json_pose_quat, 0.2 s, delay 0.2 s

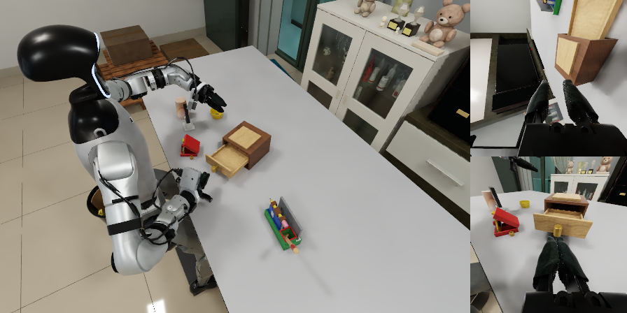R 213 -63 66, 79 60 -17, 60 -80 0, 0. L 358 109 171, 46 -80 -38, -19 33 -93, 20. Camera 63 -555 719, 31 59 -74, 89 -46 0
{"right": {"position": [0.213, -0.063, 0.066], "rotation": [0.207, -0.724, -0.243, -0.612], "gripper": 0.000}, "left": {"position": [0.358, 0.109, 0.171], "rotation": [0.143, -0.211, 0.803, -0.538], "gripper": 0.020}}

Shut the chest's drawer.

{"right": {"position": [0.218, -0.063, 0.058], "rotation": [0.201, -0.730, -0.239, -0.608]}, "left": {"rotation": [0.143, -0.211, 0.803, -0.539], "gripper": 0.019}}
